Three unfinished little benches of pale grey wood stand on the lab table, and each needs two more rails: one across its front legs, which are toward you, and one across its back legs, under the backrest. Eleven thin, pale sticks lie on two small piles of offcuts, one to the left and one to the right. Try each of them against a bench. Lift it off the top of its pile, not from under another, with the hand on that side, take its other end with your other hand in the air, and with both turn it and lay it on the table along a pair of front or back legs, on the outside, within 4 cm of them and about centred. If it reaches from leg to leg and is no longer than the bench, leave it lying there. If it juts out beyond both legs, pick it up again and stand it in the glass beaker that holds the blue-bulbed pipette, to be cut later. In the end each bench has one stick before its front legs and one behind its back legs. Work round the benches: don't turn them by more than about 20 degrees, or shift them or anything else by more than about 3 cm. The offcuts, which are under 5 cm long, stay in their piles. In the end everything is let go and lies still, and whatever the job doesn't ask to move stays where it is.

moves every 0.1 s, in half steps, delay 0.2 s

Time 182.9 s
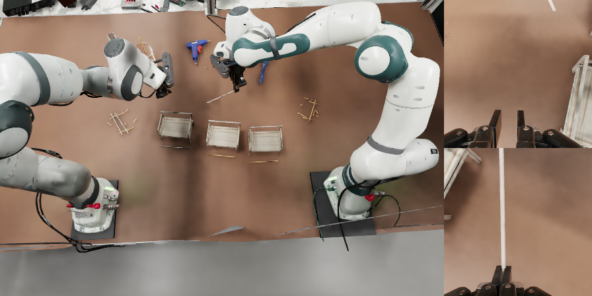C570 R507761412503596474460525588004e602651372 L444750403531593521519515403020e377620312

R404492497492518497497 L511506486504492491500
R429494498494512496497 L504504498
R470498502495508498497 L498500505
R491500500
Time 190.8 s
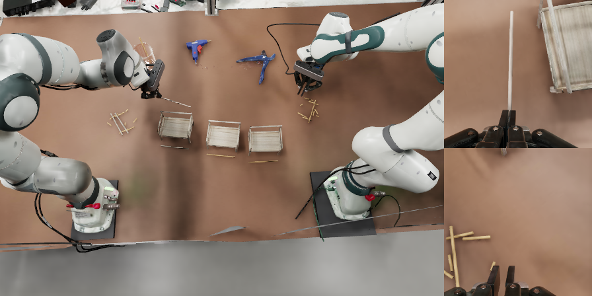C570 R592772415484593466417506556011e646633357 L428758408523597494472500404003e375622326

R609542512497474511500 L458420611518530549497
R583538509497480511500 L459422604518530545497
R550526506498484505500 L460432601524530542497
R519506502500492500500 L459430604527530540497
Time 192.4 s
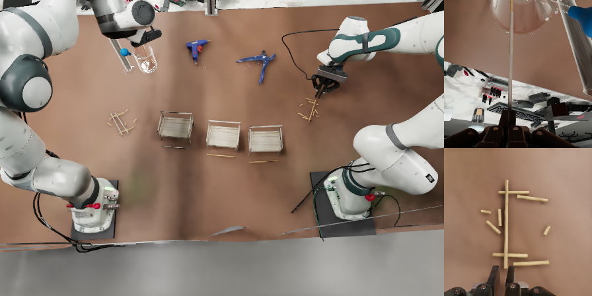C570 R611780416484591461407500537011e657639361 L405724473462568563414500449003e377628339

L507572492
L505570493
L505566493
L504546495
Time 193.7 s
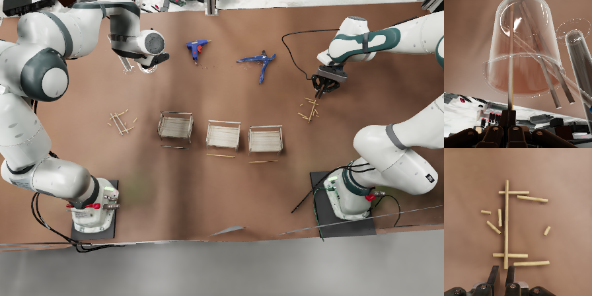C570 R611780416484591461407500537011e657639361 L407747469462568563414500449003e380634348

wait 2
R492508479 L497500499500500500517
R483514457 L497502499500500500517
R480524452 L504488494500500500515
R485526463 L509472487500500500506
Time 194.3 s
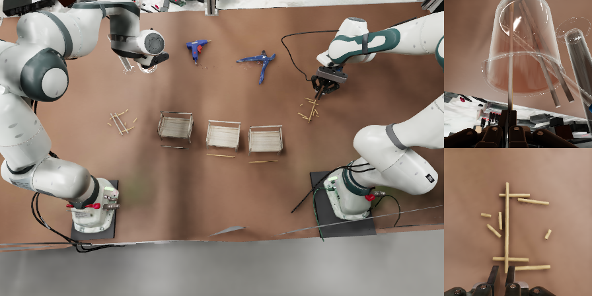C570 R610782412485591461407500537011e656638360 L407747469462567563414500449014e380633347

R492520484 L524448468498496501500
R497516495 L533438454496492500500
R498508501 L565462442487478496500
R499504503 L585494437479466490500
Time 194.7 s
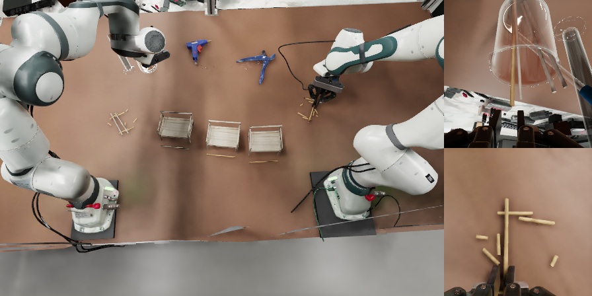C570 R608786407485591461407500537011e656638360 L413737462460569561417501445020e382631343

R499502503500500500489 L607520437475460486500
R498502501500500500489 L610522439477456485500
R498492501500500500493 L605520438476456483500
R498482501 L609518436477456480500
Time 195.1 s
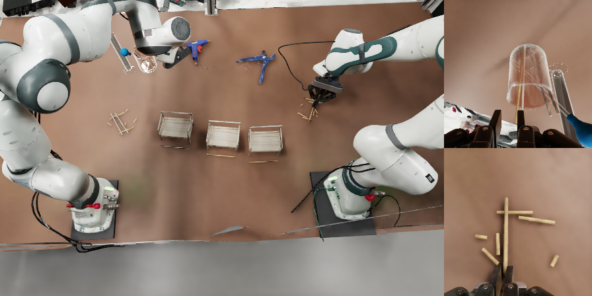C570 R608786407485591461407500537003e656637359 L431739450454580539434499425020e388634344

R498452501 L610518435480456479500
R501430497 L610516435482456478500
R487424496497502499497 L612518434486456476500
R470432495497506499497 L610518435486456476500
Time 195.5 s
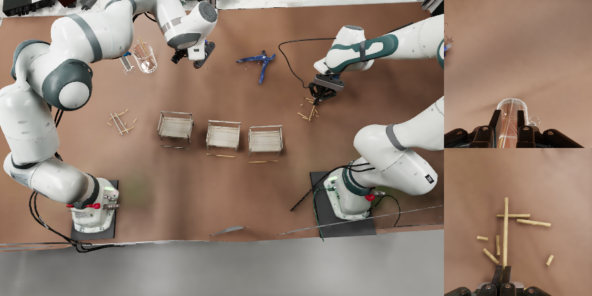C570 R607778407485591462407500537003e653634356 L455742436460590513462497408020e397642350

R430456495495514496497 L610518435488456472500
R409472493495520491497 L612518434490456471500
R385484491495524489497 L612516434493456472500
R385482494495526489497 L610516435495456473500
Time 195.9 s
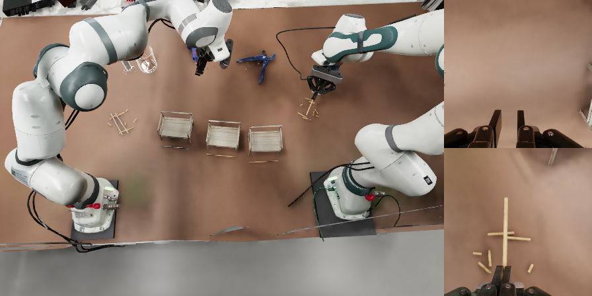C570 R595767406485591461411505546003e645629351 L478746422477597496494494400020e403648352

R389484498494524492497 L613518436499456471500
R393486496492524493497 L611520432501456470500
R420490498493518495497 L609518431503456471500
R443490498494512496497 L608516434504456473500
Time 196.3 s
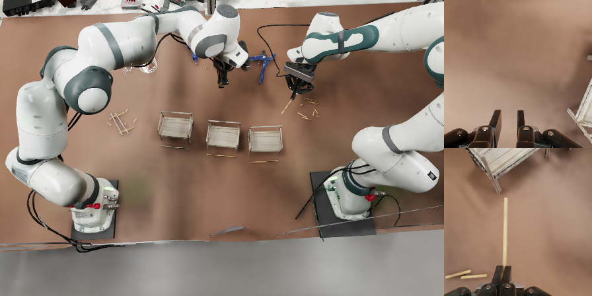C570 R569764404484590460423515562003e639630355 L506750407503600492530491405020e407648350

R474494502496506497497 L609516436507456474500
R492500502 L608518438510454475500
L605518438513454478500
L602518441516456478500
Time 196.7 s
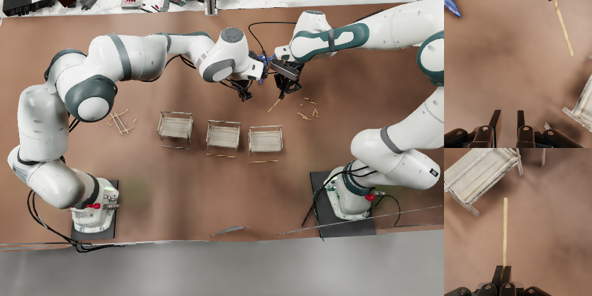C570 R564763404484590459426517565003e637632358 L526753395522598500556488418020e412648344

L581514456514466484500e544518467
L560514472510476488500
L526506498504486495500
L507500505
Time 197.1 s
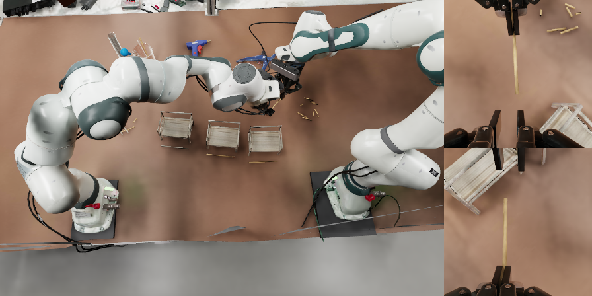C570 R564763404484590459426517565003e637632358 L544756384532593516573486433020e420649337

hold
hold
hold
hold
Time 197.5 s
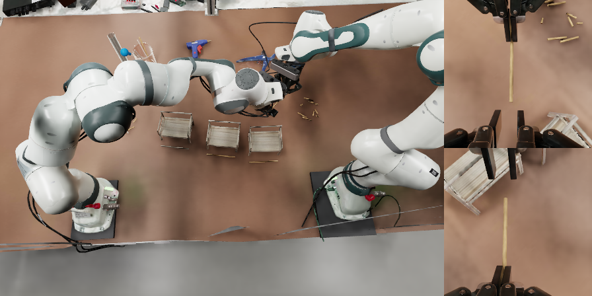C570 R564763404484590458426517565003e637632358 L545756385532593518575487435020e422651337

L514514511
L529530526
L535540529
L528538524
L514520511500500500493
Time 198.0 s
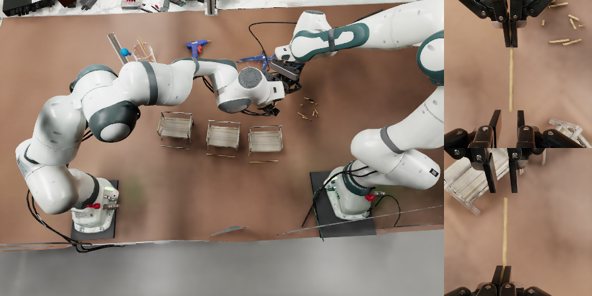C570 R564763404484590458426517565003e637632358 L549762389532593517575486435020e424656338

L506510504500500500493
L503506501500500500495
hold
L503502501500500500487
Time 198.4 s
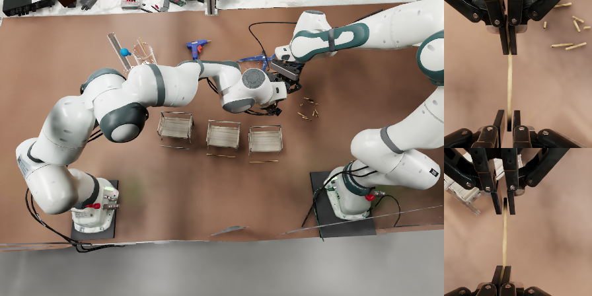C570 R564763404484590458426517565003e637632358 L550764389532593517575486435013e426660340

L501502502500500500487
R494506488496514497497 L489508497498514496490
R487514475492528493497 L475516490494528492500
R473526455486546489497 L455526482481546485500
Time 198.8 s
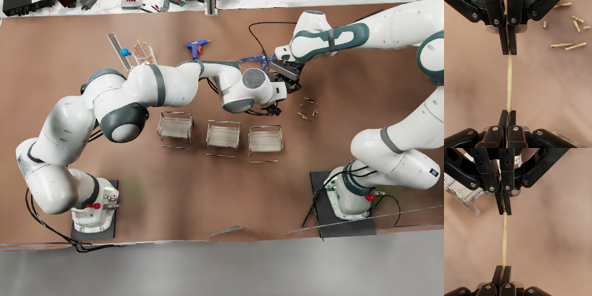C570 R564763404484589458429519568003e637632358 L550764389532593516572487432004e424660343

R466530446482558487497 L443532480476558483500
R460534439478564489497 L442534478471566483496
R463536436475566490497 L448536477470566486496
R466544432475560495497 L459542472471560492497
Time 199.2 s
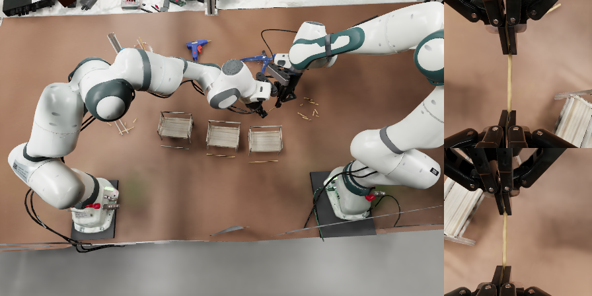C570 R557771391472584454469538587003e636633360 L538771385542589482532467411004e412665358

R469550435479552497497 L465546471475554495497
R483552446487532497497 L484548468486534498497
R493550459496514500497 L495544469493514499497
R497532477 L503528479
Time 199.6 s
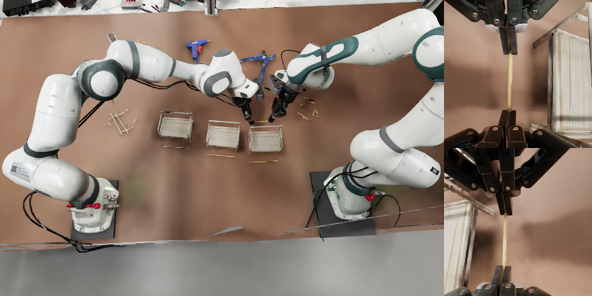C570 R552780380459579454497550587003e637636364 L531780379535583457503453412004e406675369

R499520489 L501514488
R500506500
L503496501
L503496501
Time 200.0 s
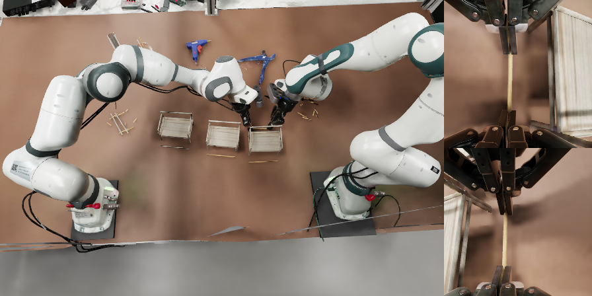C570 R552784376458578454499551586003e638639367 L531785376534583456501453412004e407679369

L503496501
L503496501
L503496501
L503496501
L503496501
L502496499
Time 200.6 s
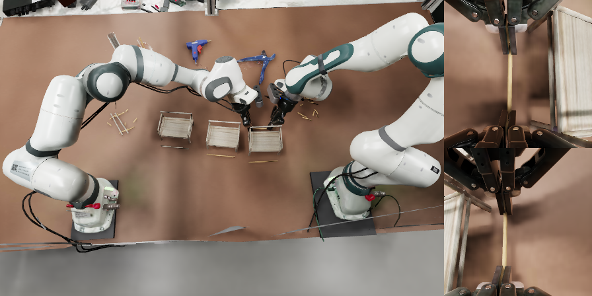C570 R552784377458578454499550586003e638639367 L531785376534583456501453412004e406679369

L502496499
L502496499
L503496501
L503496501
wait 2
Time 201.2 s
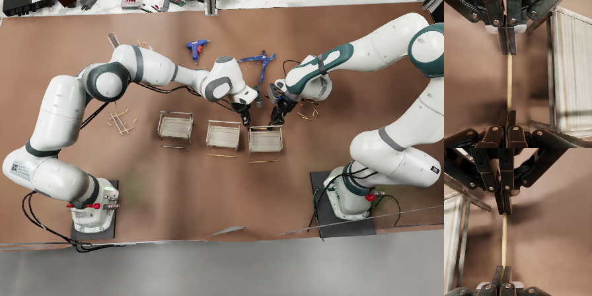C570 R552784377458578454499550586003e638639367 L531784376535583456501453412004e406678369

hold
hold
R498498501500500500514 L500500500500500500514
R498496501500500500508 L500498500500500500508
R498490505500500500506 L494488505500500500506
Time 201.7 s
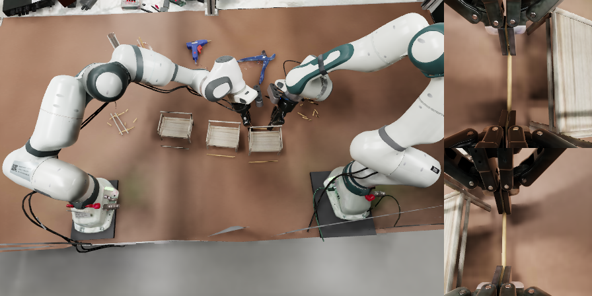C570 R552785376458578454499550586005e638639367 L532784376535583456501453412004e406678369

R499482512 L479486511
R495466525 L472474519
R489452530502502499500 L469470518501504502500
R466454531505506502500 L445472524502508504500
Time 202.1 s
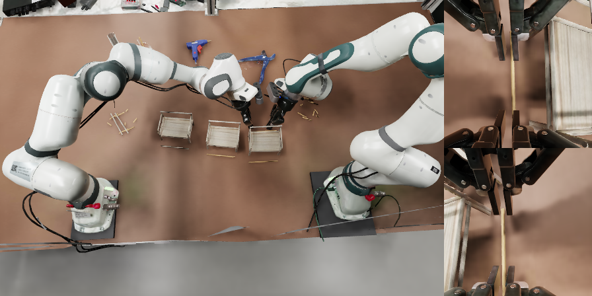C570 R551782379458579455499550587011e637637366 L530779379536583457501453412011e404675370

R448464526505510502500 L428474530504512503500
R427476524508514503500 L396480537508518503500
R414480526511514503500 L378488538511522503500
R409482519513514503500 L371494534509522504500
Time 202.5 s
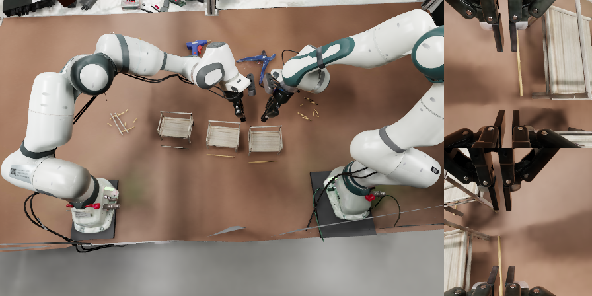C570 R540774385454580462505545589011e634635363 L517773386531585457494457410011e395668371

R411484523513516503500 L377492536511522503500
R413482527513516503500 L378492538511522503500
R412484525511514503500 L377492536510522502500
R412484525510514502500 L374492535510522502500
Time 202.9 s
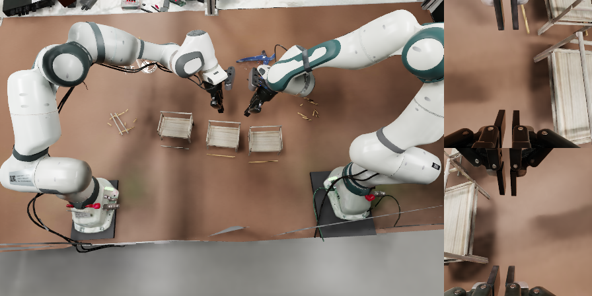C570 R521770390449582475514537592011e626636365 L491771395523589460481464409011e381659370

R411484527512516501500 L374494535512522501500
R413484527513514500509 L375494528512522501500
R410484526513514500509 L374496522510522502500
R412484529512514501506 L370502514512524501500
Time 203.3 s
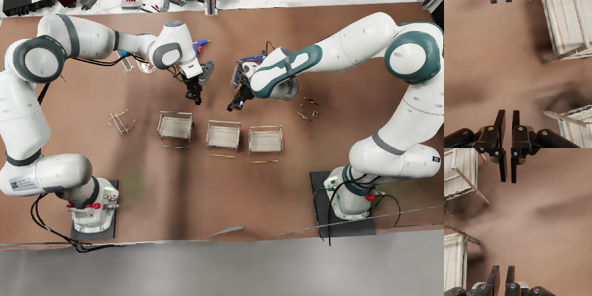C570 R501766394445583488524529593014e614638365 L466768403517592464466471411011e368650366

R412484529512514501500 L370506510511524499500
R413484528513514500500 L372510500513522498500
R411484527513514500500 L370512496513522498500e458454445
R408482527513514498500 L371516485513522498500e462454439
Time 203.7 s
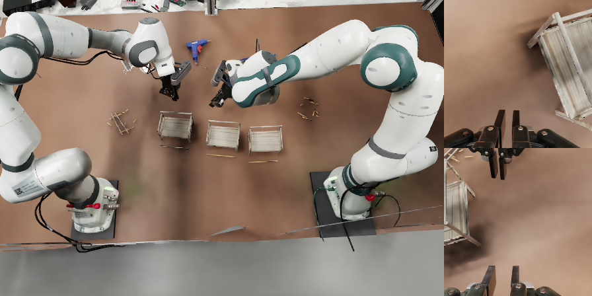C570 R480763399444583503534520592020e596641358 L436769407511595471449480417011e356641356

R411484532513514498500 L375516479510522497500
R417484531513514498500 L375520476511522495500
R425486525512512496500 L373522479511522495500
R445488524510510497500 L375522474512522496500
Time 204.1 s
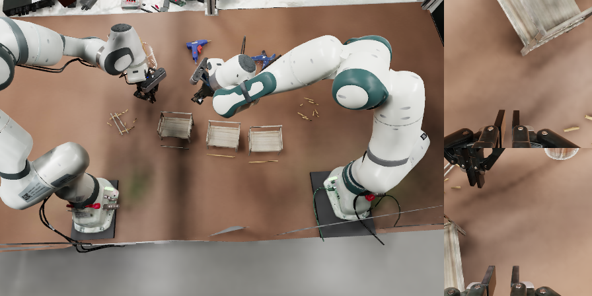C570 R462760404445582516544511589020e581645349 L410772404509597477435488425011e348633345

R458488519505506497500 L379520474512522496500
R485494514 L380518476511522495500
R497494511 L380520476510520493500
R502494504 L408516482507516496500
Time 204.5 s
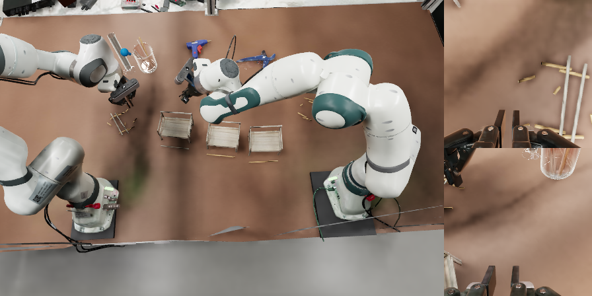C570 R455759406447582521547508588020e574649344 L387776400509598483425496435011e342630336

R501494502 L434512484505512497500e490494476
R501494502 L476504492503508501500
R502494504 L490502494
R502496504 L502502495
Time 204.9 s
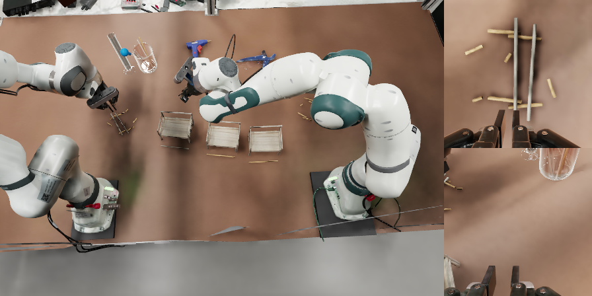C570 R455758406447582521547508588020e573649344 L372778398510598486419500441011e338628330

L500502496
L497502495
L497502495
hold
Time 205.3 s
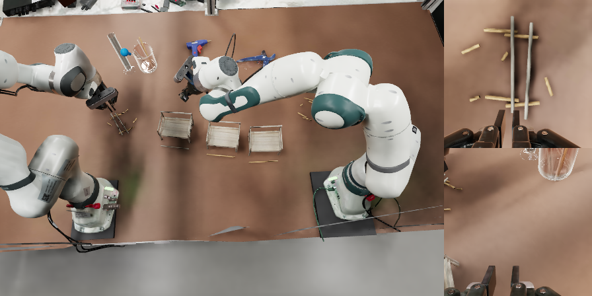C570 R455758407447582521547508588020e574649344 L373778397510598486419500442011e339628329

hold
hold
L512514483
L526526467
L527536464
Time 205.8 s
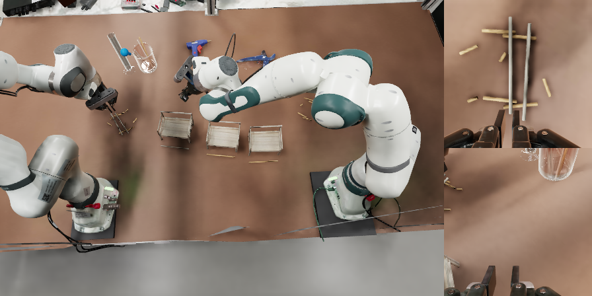C570 R455758407447582521547508588020e574649344 L373779396510598486419500442011e339628330

L519536475
L506528490
L507520496
L499508503
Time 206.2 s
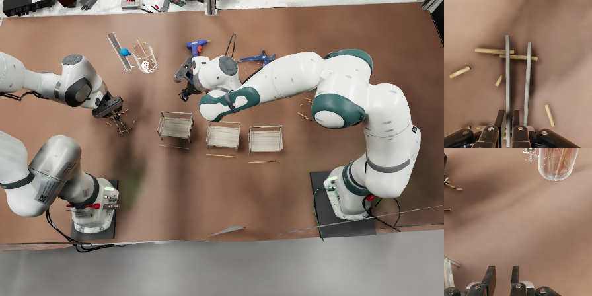C570 R455758407447582521547508588020e574649344 L378785390510599486419500442011e340629333

hold
L500500500499498498489
L502502499499498498489
L502490499499500498492
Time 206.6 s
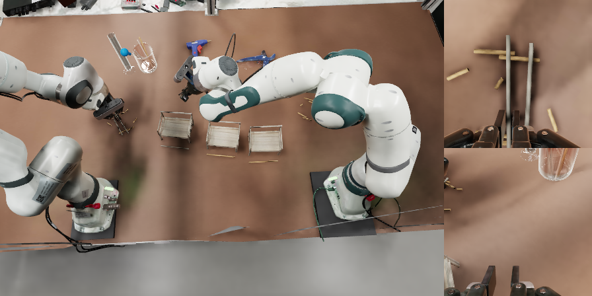C570 R455758407447582521547508588020e574649344 L377786390510599486419500441008e339630334

L502480499
L499450498
L496428497
L511424503497496504497
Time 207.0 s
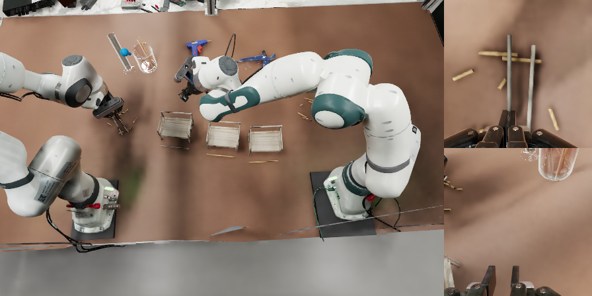C570 R455758407447582521547508588020e574649344 L378782391512598486419501441003e340628330

L530432514497492504497
L565454534496484505497
L581478544492478506497
L559496533495486507497
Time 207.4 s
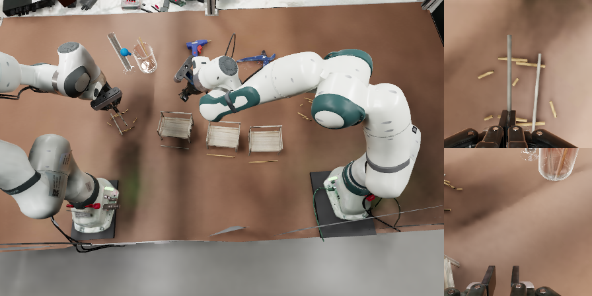C570 R455758407447582521547508588020e574649344 L384768394510598486423499436003e347623323

L555492537496486506497e521510541
L536496527496488502497e487516536
L563494540493484504497
L584490554492476506497
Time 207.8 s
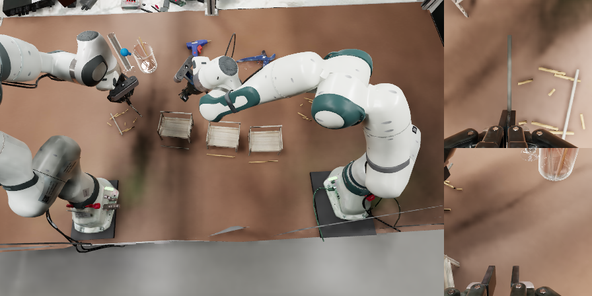C570 R455758407447582521547508588020e574649344 L398767401508598484430494429003e354625331

L610488565490476507497
L597490563488476508497
L585492562490476507497
L569492548492480506497
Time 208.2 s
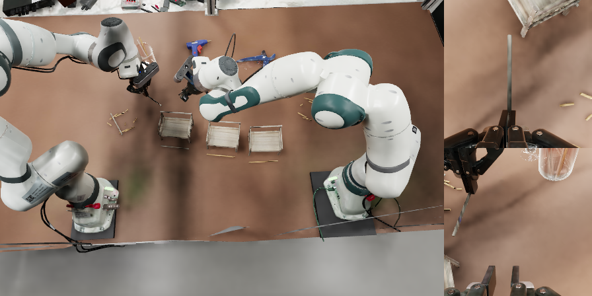C570 R455758407447582521547508588020e574649344 L418764413507597479444487418003e354632345

L553494534496486505497
L520496517497494504497
L502500508
L494502501
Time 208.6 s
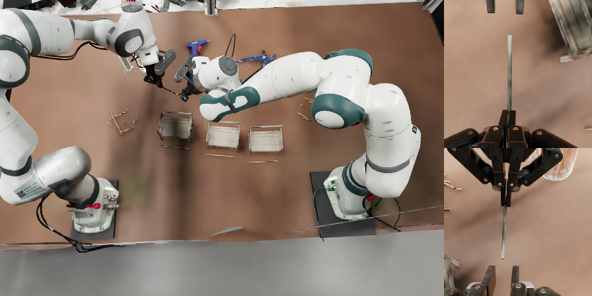C570 R455758407447582521547508588020e574649344 L430763420507597476453482414003e357639355

hold
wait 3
R483508506
R465516515
R458526519
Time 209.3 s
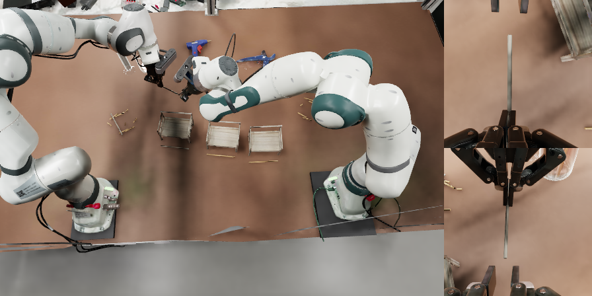C570 R453759407447582521547508588020e572651345 L429763420506597476453481414003e357639356

R466528517
R482518509501502502493
R491508505500502500493
R496504502500500500493
